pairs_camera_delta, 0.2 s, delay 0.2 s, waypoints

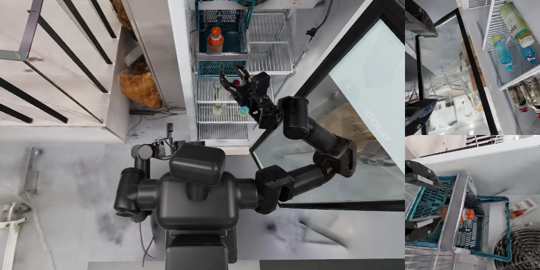R 97 -244 792, -47 -75 46, 88 -45 15, 53. L 7 44 1164, 93 -9 36, 36 -4 -93, 106. Camera 1344, 0 -32 -95

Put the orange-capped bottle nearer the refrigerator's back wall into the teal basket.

R: position x=+1 y=+23 z=+66 rotation rx=-1.4 ry=+0.9 rz=+1.1 grip=+1
